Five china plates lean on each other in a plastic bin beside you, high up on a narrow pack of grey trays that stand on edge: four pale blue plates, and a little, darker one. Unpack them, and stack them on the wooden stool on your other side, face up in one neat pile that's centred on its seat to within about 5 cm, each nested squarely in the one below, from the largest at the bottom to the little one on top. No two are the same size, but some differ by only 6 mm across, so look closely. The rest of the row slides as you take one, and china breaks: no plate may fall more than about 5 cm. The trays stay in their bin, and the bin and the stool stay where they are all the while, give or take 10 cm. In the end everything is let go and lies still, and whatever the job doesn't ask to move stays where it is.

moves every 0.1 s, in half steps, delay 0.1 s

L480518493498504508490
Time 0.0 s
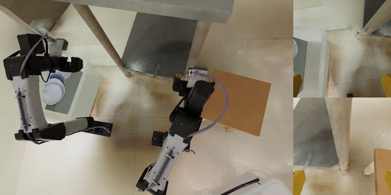C575 R525656307515555582598502481094 L390656333509588547598500482094

L459536486499508514490
L443544483499512520485
L439538477501516524489
L441536477503520526484
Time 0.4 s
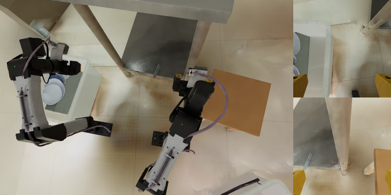C575 R525656307515555582598502481094 L384664331506590543598504480077

L441538477503520528489
L439540477501520528485
L439540477499520528489
L439542477499520528484
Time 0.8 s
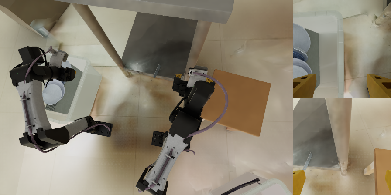C575 R525656307515555582598502481094 L373673327498591542595515473054

L441542477499522528489
L441542473497522528486
L441542473497522528491
L441542473497520528500
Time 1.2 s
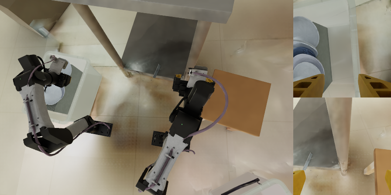C575 R525656307515555582598502481094 L363682324490591541590525465035

L443542473497520528500
L445542471495520528500
L445542471495520528500
L442542469493520528500
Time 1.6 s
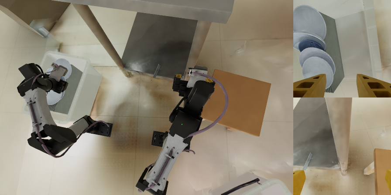C575 R525656307515555582598502481094 L353691320482590540584536459035

L444542469493520528500
L444540467491520528500
L446540465491520528500
L446540465491520528500
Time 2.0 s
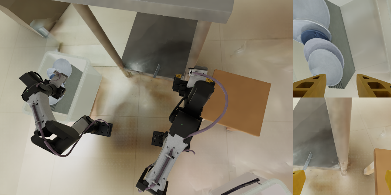C575 R525656307515555582598502481094 L344699315474588539577543453035

L448542462489520529500
L450542460487520527500
L450544460487520527500
L450546460485520527500
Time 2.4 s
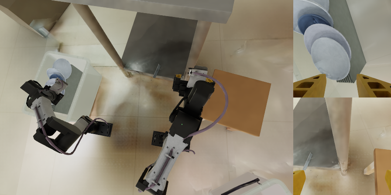C575 R525656307515555582598502481094 L335707309465586538567551447035

L456550458483520523500
L475536471485516515500
L477534477489514513500
L473530483491512512500
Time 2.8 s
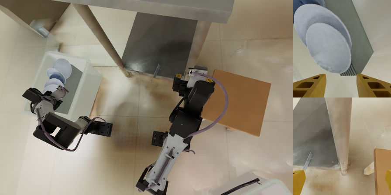C575 R525656307515555582598502481094 L328714304457583535556555439035

L475536479490510510500
L487526487492508506500
L490522490494506504500
L488518497498506504500
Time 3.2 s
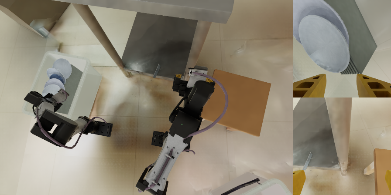C575 R525656307515555582598502481094 L324719301455582534552555435035

L488520495
L492520496
L494518498498504502500
L494516500
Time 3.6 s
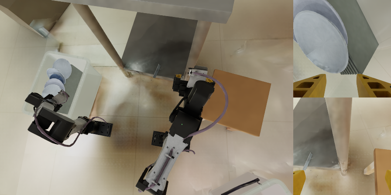C575 R525656307515555582598502481094 L322722301453582533551555434035

L494516500
L494514498
L496510498
L498504500
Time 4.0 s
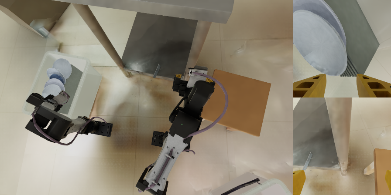C575 R525656307515555582598502481094 L321724301453582532550555433035

hold
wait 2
L486520505502502508500
L472540509503502514500
L474554507498502510500
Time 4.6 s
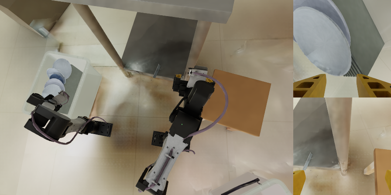C575 R525656307515555582598502481094 L318726302448578535545560434035

L480556501
L482542501
L482534499
L486518499
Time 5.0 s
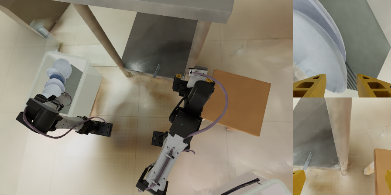C575 R525656307515555582598502481094 L315734303448578535545559433035

L488504499
L488494501
L488492501
L488492503500498506466
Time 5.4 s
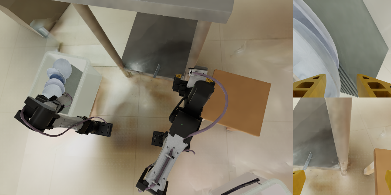C575 R525656307515555582598502481094 L315736303449579534545558433035

L488492503500498506466
L492496500500498504489
hold
hold
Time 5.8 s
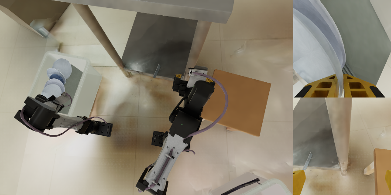C575 R525656307515555582598502481094 L314735303447577534544560433003

hold
L500482500502500502498
L500462500504500502498
L500440498
L494416502506502508498
L482392505509502512498
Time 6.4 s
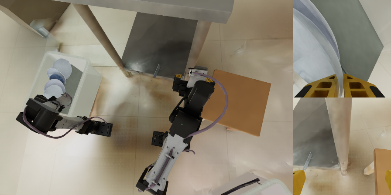C575 R525656307515555582598502481094 L318733300452582531548554431003

L476374509509502514498
L478364507507502512498
L482362503504502510498
L478394505507500512498
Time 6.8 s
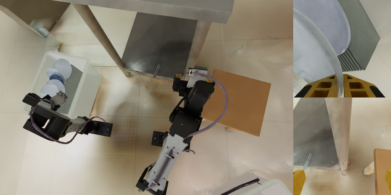C575 R525656307515555582598502481094 L319720299454584529549551430003

L475426511509500516498
L482456509509500512498
L488466507506500510498
L486466507508500510498
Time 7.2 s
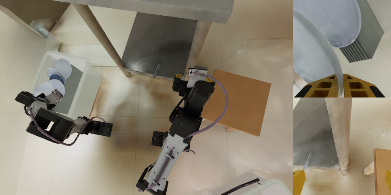C575 R525656307515556582598502481094 L317713299452583529548552430003

L486466507508500510498
L488468507506500510498
L490474508506502508498
L494486506
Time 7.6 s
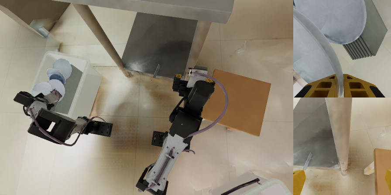C575 R525656307515556582598502481094 L316710299450581530547555431003

L498494504
L500498504
L500498504
hold
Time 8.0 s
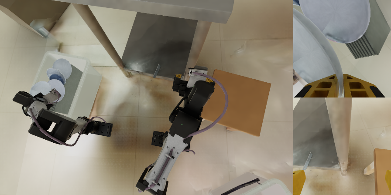C575 R525656307515556582598502481094 L316709300449580532545556431003

hold
hold
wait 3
R482508499498502510491 L526496509496506498498
R464514496495504518491 L555492519492514498498
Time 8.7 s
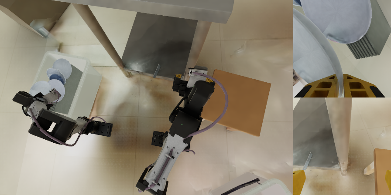C575 R525656307515556582598503481090 L316709300449580532545557431003

R452522492491506526485 L575488524490520498498
R449518490493510528489 L581492526488524499498
R451516490493512530485 L583502518484522499498
R451516488493514530490 L583508514484524499498
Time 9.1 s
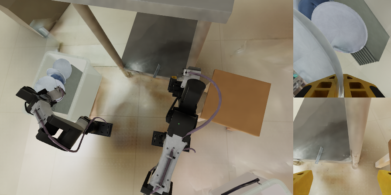C575 R517660307506561579597513482073 L327704305453580537536556425003

R453518490491514530486 L583510510484524499498
R453518488491514530490 L584514508484524499498
R453518488491516530485 L586518506484526497498
R453518488491516530490 L584520502484526497498
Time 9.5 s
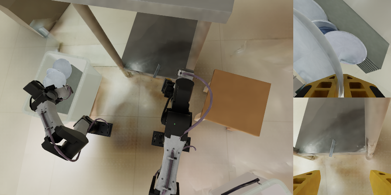C575 R506664305497567574593528478052 L343700311460581543519553417003

R453516486489516531487 L584520500484526497498
R455516486489516529491 L584520500486526499498
R453516486489514529495 L582518498488526499498
R453516486487514529500 L582518496488526499498
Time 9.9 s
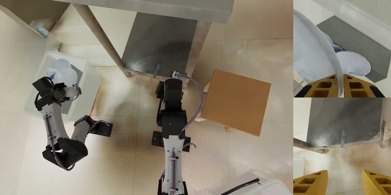C575 R497667304489570570588540474039 L358699314470582548501551414003

R453516484485514527500 L582520492488526497498
R453516486485514527500 L580518490488526497498
R453514486485516527500 L578514488490526498498
R453516484485516525500 L578512490492528498498
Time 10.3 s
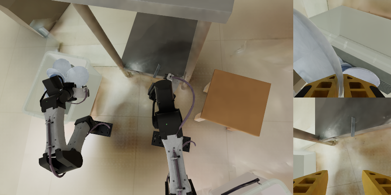C575 R488669301480573566581550469039 L373698314482584552484549415003

R453518484483516525500 L576508488494528498498
R455520484481516523500 L575508486492528498498
R455520484481516523500 L575506484492528498498
R455520484481516521500 L575502486494528498498
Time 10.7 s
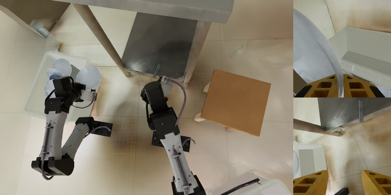C575 R480671298473575560575556464039 L386698313494584553468549419003

R453518484481518521500 L573494485498528498498
R453516486481518521500 L573492483498528498498
R455518486481518519500 L571494481498528498498
R455518488481520519500 L571496481498528498498
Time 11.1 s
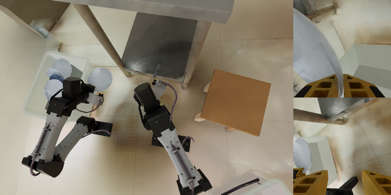C575 R470675295466579552566559454039 L403696310511584553450551430003

R453518490483520517500 L569496479496528498498
R456520494483520517500 L571496477496528500498
R462520498487518515500 L567496479498526500498
R470520499488516511500 L555500481498520502498
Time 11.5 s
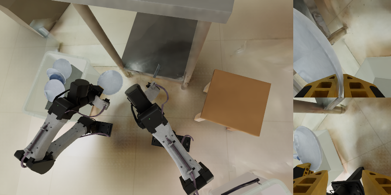C575 R461678293462581546558559444039 L416693306525583550437553443003

R476518499490514508500 L543502488498514502498
R484512503494512504500 L524502497498506504498
R490512506498510502500 L520502499500504504498
R492512510500508502500 L520504497500504504498
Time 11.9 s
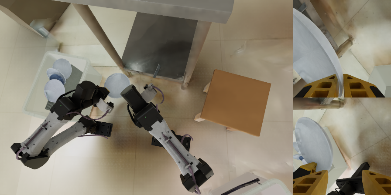C575 R458681292461581543554558439039 L422693304531583547433554449003

R494514510 L522502497500504504498
R494512508 L516504497500502504498
R494510506 L514504499500502504498
R494510506 L512504499
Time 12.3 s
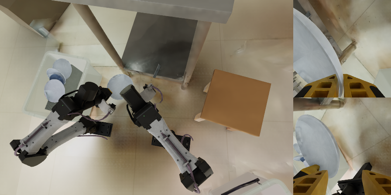C575 R457683293461581543552558438039 L426692302534582546430555454003

R496510508 L514504501500502504498
R496510508 L514504501
R498506506 L508504502
R500504504 L502504504
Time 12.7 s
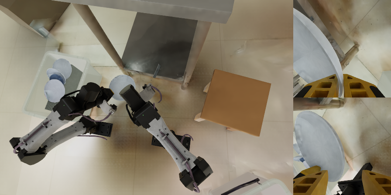C575 R456684294461581543552558438039 L429692301536582544429555456003

R500502504 L498504506500496506498
R500502504 L498506506500496506498
R500500504 L498506506500496506498
L496506506500496506498
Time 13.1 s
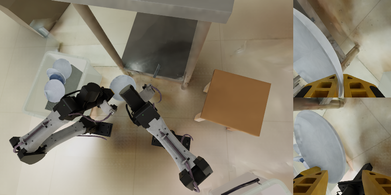C575 R456684294461581544552558438039 L429692302536582544429555456003

L496506504500496504498
L498502502
hold
hold
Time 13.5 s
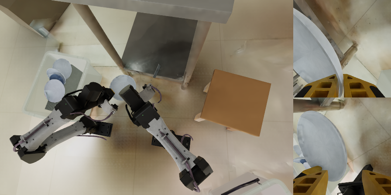C575 R456684294462581545552558438039 L429693302533583544428553455003

hold
hold
hold
R490514506496500500500
R482526511
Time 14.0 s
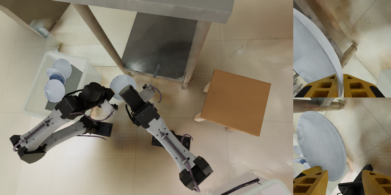C575 R456685295462581545552559438039 L429693302533583545428553454003

R482530509
R486526507
R490520506
R492518506
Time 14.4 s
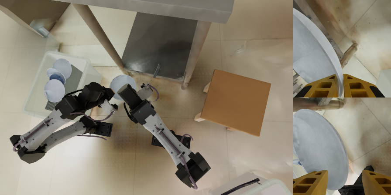C575 R453689297462582544552558437039 L429693302533583545428553454003

R494516504496500500500
R494514504
R492514506
R492514504
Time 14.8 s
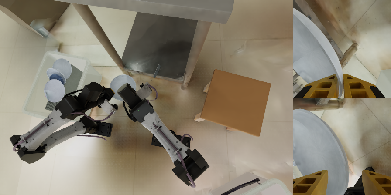C575 R452692298463582543552557437039 L429693302533583545428553454003

R494512504
R498508500
hold
hold
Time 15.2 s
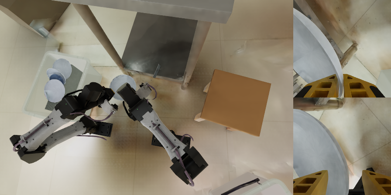C575 R451694299463582543552557436039 L429693302533583545428553454003

hold
R498498500500498502462
R498498500500498502462
R498500498498500502486
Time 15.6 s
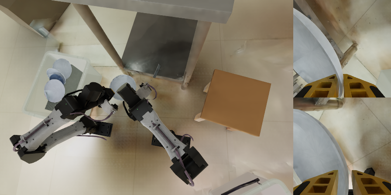C575 R451694299463582543553557437009 L429693302533583545428553455003

R498496500
R498496502
R498496502
R498496502
R498496502
R498496502
R498496502
R498496502
R498496502
R498496502
R498496502
R498496502
R498494502
R500494502
R500494502
R500494502
R500494502 L500502500500498500534
R500494502 L500502500500498500534
R500494504506494498498 L498502500500502502520
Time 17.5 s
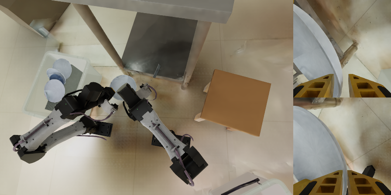C575 R451694298462583541547556431003 L429693303533583546430554453036

R500494504510488494498 L498504500
R500496502510486492498 L498504498500504504500
R500496502510486492498
R500496502508486494498
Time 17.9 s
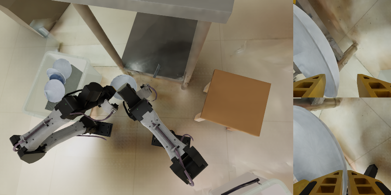C575 R451694298462583541547556432003 L429693303533583545430554453036

R500496502508488494498
R500496502506492496498
R500498502504496498498
L484480491500498500500
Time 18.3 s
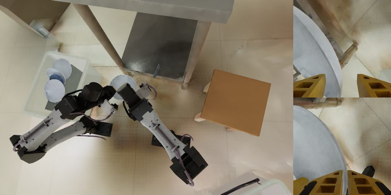C575 R451694298461582542552557436003 L429693303533583545429553454036

L467456480500494500500
L475450487504494496500
R522480503504506504498 L470448503508484490500
R542460506506510508498 L452462510506474492500
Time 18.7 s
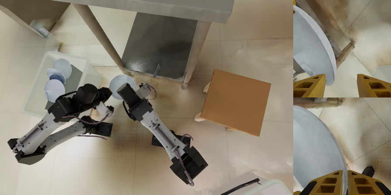C575 R451693299461582542552557437003 L424687299533583546429553454036

R560446503509514512498 L435476521504462494500
R562444499509514514498 L429484531506456492500
R562454495507512512498 L428498533504452492500
R564466491503512512498 L427508531502452492500
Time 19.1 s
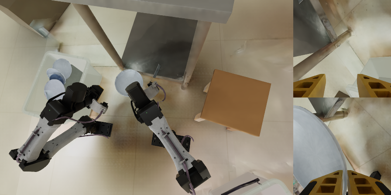C575 R463684300463577553541564435003 L412684304523580555444557440036

R565478487500512510498 L429522527498454494500
R565484483498512508498 L429532527496456496500
R565494477494512506498 L429536525496456496500
R565502477492512506498 L429538523496458494500
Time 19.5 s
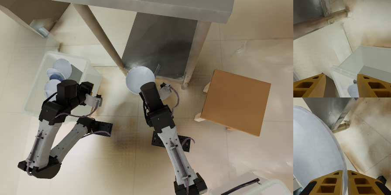C575 R476681299468575557532566432003 L401686308511580559462558428036

R563508475492514506498 L429540521496458494500
R561512475492514506498 L431542519496460492500
R559518471492514504498 L431544515494460492500
R559524469490514504498 L431546513494460492500
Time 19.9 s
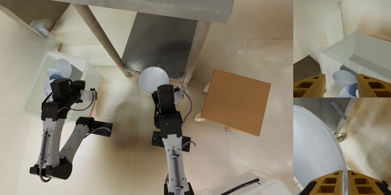C575 R490681297477577560521564426003 L388690313497579561483560422036

R558528465488516505498 L430544511496462490500
R556532463488516505498 L428544509495462488500
R554530463488518505498 L428544505497462488500
R552530461490518502498 L430546501497464486500
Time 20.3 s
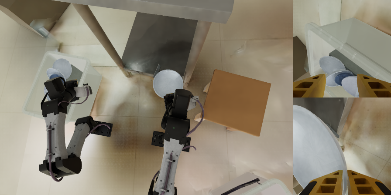C575 R506682291490579560508561421003 L373695316484579559507561421036

R552528461492520502498 L430544497499464486500
R552526459494520502498 L430544497501464484500
R550524458494520502498 L432544493503464484500
R548522460494518500498 L434546491503464482500
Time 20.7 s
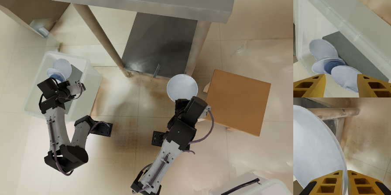C575 R519683284506581559494559419003 L359700317475578557526562426036

R548516460496518500498 L435546487505464480500
R548514460496520500498 L435546487507464480500
R548510462498518502498 L437550483509464478500
R548508464500518502498 L439548481511464477500
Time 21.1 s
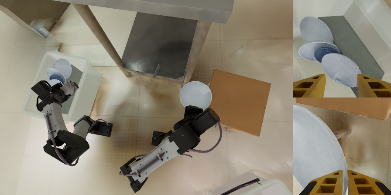C575 R529684276519582554484557419003 L348704316469578554541562433036

R550506466502518504498 L443554477511464475500
R551502468504516504498 L447558476513464475500
R529500485506506506498 L471546481509476478500
R524506493510502506498 L481546483507480480500
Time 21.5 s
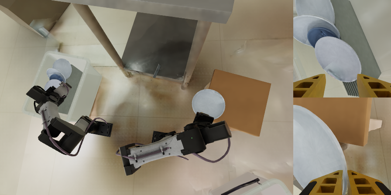C575 R541685267529584546470554421003 L335711312465578552558562447036

R520510495512502505498 L481544487509482482500
R522512495512504507498 L479550485507480482500
R510514504510500510498 L493542486505486484500
R502520508510498510498 L498536490505490486500
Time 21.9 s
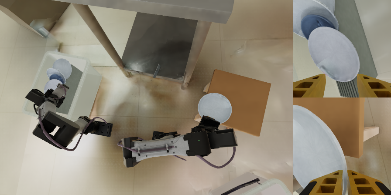C575 R545686264531583546467555423003 L331716311464578552565561454036

R498522510512498507498 L498534494505490488500
R496528508512500509498 L498538494503492488500
R488534511511498514498 L502538492501492488500
R486536511511498516498 L502534490501492488500
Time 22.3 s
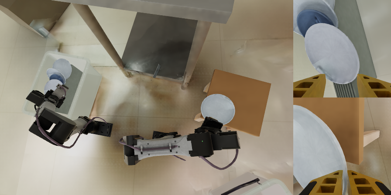C575 R548687263533583546467556424003 L329719311465577553566560456036

R488536511511498514498 L502532490502492490500
R488536511511500514498 L502532492504492490500
R486534511511498514498 L504530492502492490500
R487530513511498516498 L506526490502494490500
